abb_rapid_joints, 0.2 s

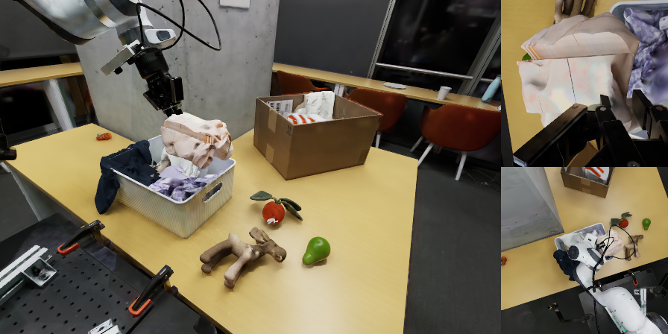R joints 19 18 -1 -105 -30 113 28, 602 81 366, 4 -46 -89, -6 88 -46, 29. Camera 168 -435 621, 72 44 -54, 55 -83 6
MoveAbsJ [18.8,17.5,-1.2,-105.1,-29.6,112.7,27.7], vmax, fine, tool0;
g_MoveTo 28.5;

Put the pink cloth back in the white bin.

MoveAbsJ [23.3,26.4,1.1,-93.7,-27.9,106.8,33.8], vmax, fine, tool0;
g_MoveTo 0.3;
